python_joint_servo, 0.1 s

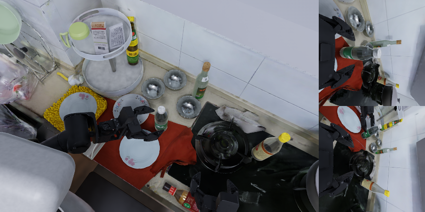R joints 18 -6 -27 -154 18 71 61, 381 -322 158, 79 25 -56, 29 -96 -3, 92. L joints -6 16 -32 -120 19 47 6, 488 -43 79, 74 -52 -42, -57 -82 0, 92. Camera 175 -227 974, 37 22 -90, 52 -86 0
right.servo_j([0.308, -0.109, -0.471, -2.684, 0.307, 1.245, 1.061])
right.gripper.move(0.092)
left.servo_j([-0.105, 0.286, -0.556, -2.090, 0.336, 0.822, 0.112])
left.gripper.move(0.092)

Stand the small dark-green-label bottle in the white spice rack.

left.servo_j([-0.135, 0.288, -0.577, -2.052, 0.362, 0.797, 0.130])
